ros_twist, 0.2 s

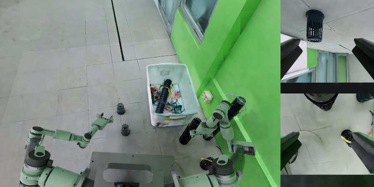R 332 -447 348, 0 1 -100, 0 -100 -1, 75. L 562 244 156, 80 -24 -55, 28 96 0, 75. Camera -100 -26 1482, 56 0 -83, 4 -100 3

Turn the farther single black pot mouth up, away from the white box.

right_twist: {linear: {x: 0.000, y: 0.000, z: 0.000}, angular: {x: 0.00, y: 0.00, z: 0.00}}
right_gripper: {position: 0.075}
left_twist: {linear: {x: 0.005, y: 0.007, z: -0.060}, angular: {x: 0.03, y: -0.04, z: 0.04}}
left_gripper: {position: 0.075}
